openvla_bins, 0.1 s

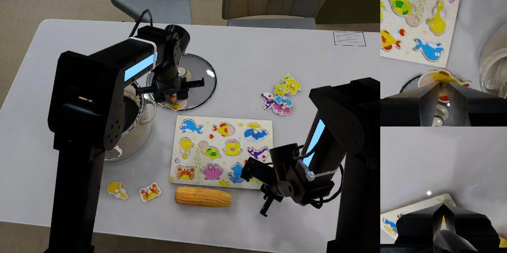R 220 159 836, -5 18 98, -53 83 -17, 0. L -44 -66 825, 8 40 91, -99 12 3, 10. Camera 850, -6 -46 -89

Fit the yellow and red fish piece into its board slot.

128 128 128 128 128 127 0 146 135 136 126 132 132 0
